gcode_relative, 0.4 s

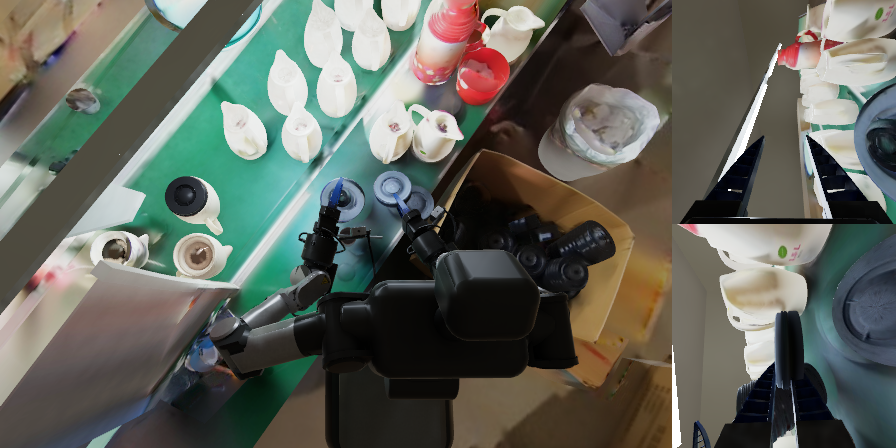R 371 28 120, 85 42 -31, -28 -13 -95, 18. L 368 213 332, 95 -31 3, 3 -2 -100, 59. Camera 62 237 1509, 16 -1 -99, -2 -100 1

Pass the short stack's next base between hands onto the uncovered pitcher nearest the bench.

T1 G91 G1 X9.3 Y14.4 Z95.2 A2.6 B-4.4 C9.3 S0.0
T2 G91 G1 X0.0 Y0.0 Z0.0 A0.0 B0.0 C0.0 S60.1
